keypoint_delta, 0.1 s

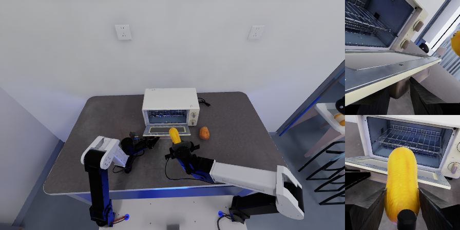R 27 657 377, -27 42 86, 95 -2 31, 41. L -97 751 468, 82 6 57, 50 -56 -66, 23. Camera 848, 0 75 66, 100 0 0

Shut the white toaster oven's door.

R500500500539499513461500487 L499508497498510503503498497
